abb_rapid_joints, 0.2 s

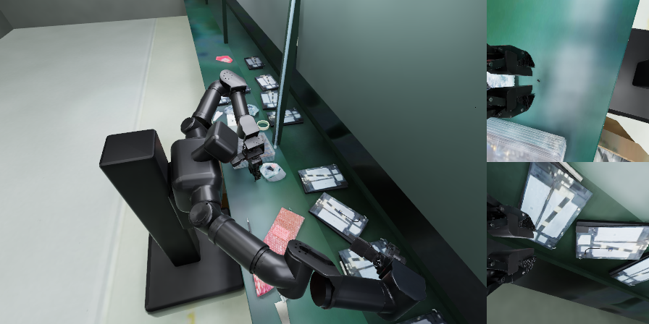R joints 62 -126 -37 -48 -16 -50 25, 628 -417 154, 55 39 -74, 60 43 67, 19. L joints 53 128 48 -149 -1 14 -67, 267 139 58, 6 0 -100, -22 98 -1, 17. Camera 34 -578 1019, 15 65 -75, 97 -24 -1
T_ROB_R: MoveAbsJ [61.9,-126.1,-37.3,-47.6,-16.4,-49.9,25.3], vmax, fine, tool0;
T_ROB_R: g_MoveTo 19.3;
T_ROB_L: MoveAbsJ [52.7,128.0,48.1,-148.8,-1.0,13.8,-66.7], vmax, fine, tool0;
T_ROB_L: g_MoveTo 17.3;

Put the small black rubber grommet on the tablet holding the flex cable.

T_ROB_R: g_MoveTo 20.0;
T_ROB_L: MoveAbsJ [51.8,128.3,47.4,-148.6,-0.8,13.6,-66.4], vmax, fine, tool0;
T_ROB_L: g_MoveTo 16.7;
